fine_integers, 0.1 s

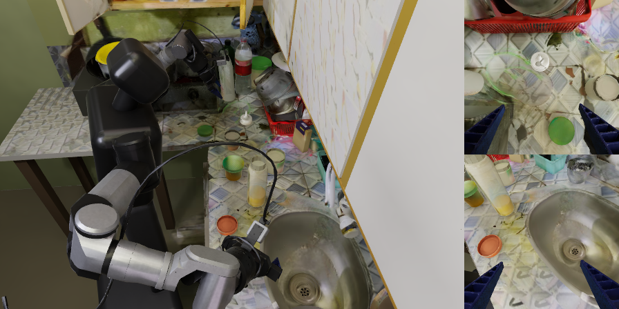R 254 -483 182, 63 47 -61, 55 -83 -7, 103. L 439 310 198, 55 -17 -82, -28 -96 1, 103. Camera 14 -867 986, 27 67 -69, 92 -38 -1
25399,-48324,18245,-24727,-6969,-11737,10340,43932,30995,19788,28851,-4123,9019,10340

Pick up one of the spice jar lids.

27177,-40912,14516,-23700,-9116,-9567,10340,43932,30995,19788,28851,-4123,9019,10340
